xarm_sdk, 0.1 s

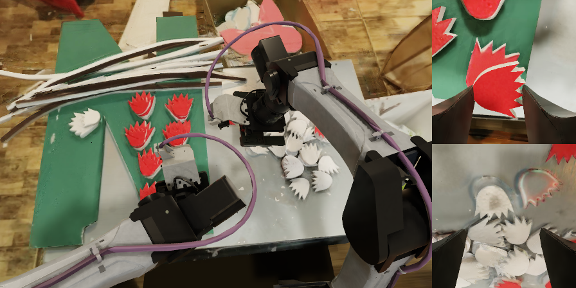R 382 -169 62, 3 29 -96, 100 5 4, 75. L 211 3 72, 51 2 -86, 14 -99 6, 46. Camera 105 -42 700, 36 -2 -93, -7 -100 0
right.set_servo_cartesian([382.1, -169.0, 62.3, 177.3, -16.6, 93.4])
right.set_gripper_position(731)
left.set_servo_cartesian([210.5, 3.2, 72.1, 176.2, -30.7, 10.2])
left.set_gripper_position(453)

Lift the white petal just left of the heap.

right.set_servo_cartesian([369.4, -166.6, 41.7, 180.0, -15.4, 94.7])
right.set_gripper_position(733)
left.set_servo_cartesian([209.9, 14.8, 66.2, 178.4, -31.5, 9.8])
left.set_gripper_position(385)
